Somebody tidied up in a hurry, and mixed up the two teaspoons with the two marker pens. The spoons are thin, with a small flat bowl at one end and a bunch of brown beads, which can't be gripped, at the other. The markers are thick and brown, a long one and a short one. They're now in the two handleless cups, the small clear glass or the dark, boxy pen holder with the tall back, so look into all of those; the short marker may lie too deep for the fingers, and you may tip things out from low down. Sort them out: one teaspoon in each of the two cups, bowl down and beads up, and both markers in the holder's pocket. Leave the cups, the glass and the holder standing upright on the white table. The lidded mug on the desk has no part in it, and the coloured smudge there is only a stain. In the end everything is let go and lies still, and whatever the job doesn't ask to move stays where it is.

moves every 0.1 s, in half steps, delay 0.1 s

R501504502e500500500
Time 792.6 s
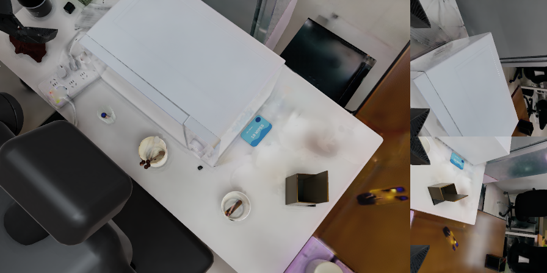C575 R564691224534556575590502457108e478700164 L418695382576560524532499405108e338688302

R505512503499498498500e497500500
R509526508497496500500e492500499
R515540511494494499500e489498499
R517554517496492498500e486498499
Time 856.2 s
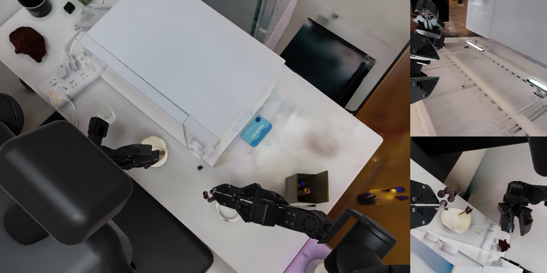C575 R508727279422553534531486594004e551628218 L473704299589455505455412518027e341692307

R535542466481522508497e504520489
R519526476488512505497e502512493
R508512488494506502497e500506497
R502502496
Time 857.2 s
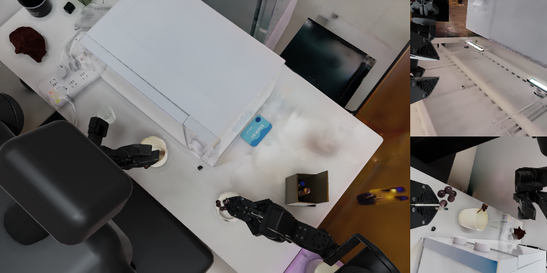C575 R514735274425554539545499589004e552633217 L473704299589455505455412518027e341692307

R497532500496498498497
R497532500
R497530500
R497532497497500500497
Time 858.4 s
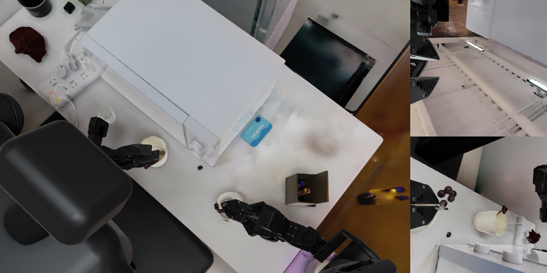C575 R514753273425556536544501590004e553647221 L473704299589455505455412518027e341692307

R497528500
R497516500499500498514
R497506500499500498514
R500500500500498500512
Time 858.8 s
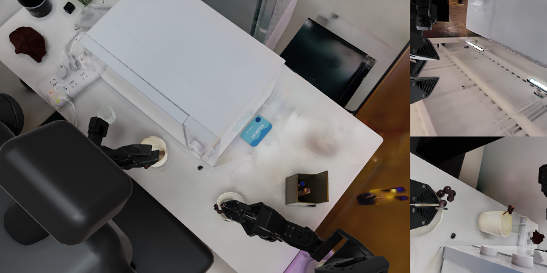C575 R514757273426556536544501590008e552651222 L473704299589455505455412518027e341692307

R502500499500500500505
hold
hold
hold
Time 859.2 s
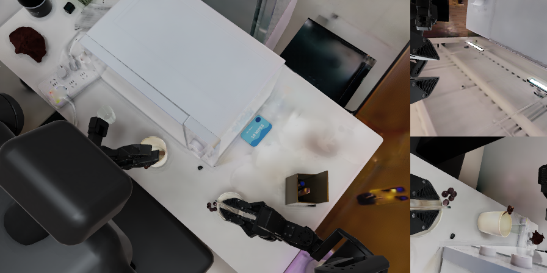C575 R513757273425556536544501590016e552651222 L473704299589455505455412518027e341692307

hold
R507496496
R515490493
R540470483500500500511
R561454473500500500511
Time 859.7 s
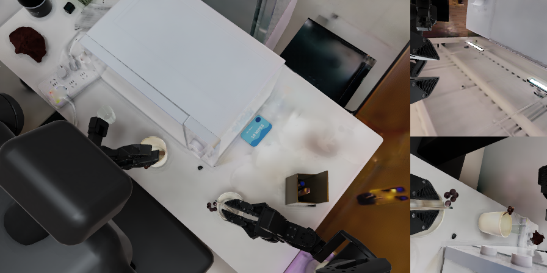C575 R516755272425556536544502590017e553650221 L473704299589455505455412518027e341692307

R577448468502502499520
R579446467502500499515
R580444465500500497521
R580444468500502497515
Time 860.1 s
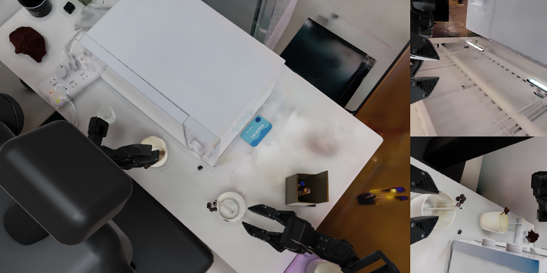C575 R530745265425556535543502590037e553645215 L473704299589455505455412518027e341692307

R549468481502502499510
R516492494
hold
hold
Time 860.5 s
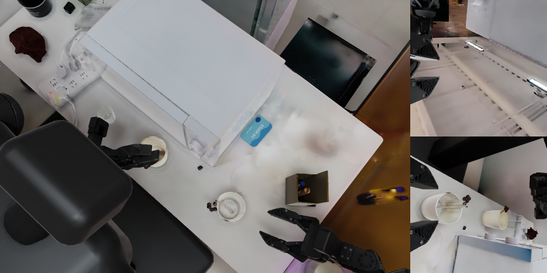C575 R538739261425556536544501590049e552643211 L473704299589455505455412518027e341692307

hold
hold
hold
hold
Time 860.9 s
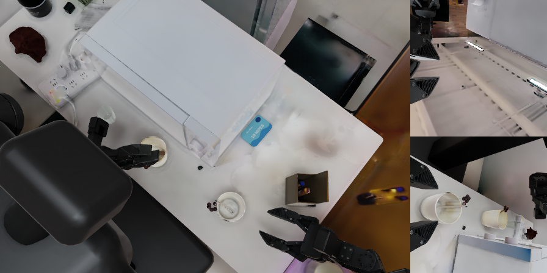C575 R538739262425556536544501590049e552644211 L473704299589455505455412518027e341692307

hold
hold
hold
hold
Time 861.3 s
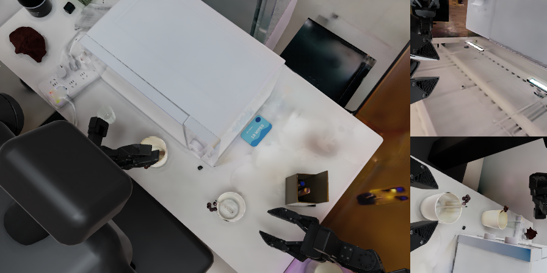C575 R538739262425556536544501590049e552644211 L473704299589455505455412518027e341692307

hold
hold
hold
hold
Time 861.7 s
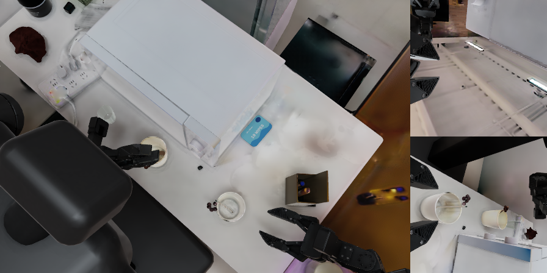C575 R538739262425556536544501590049e552644211 L473704299589455505455412518027e341692307

done
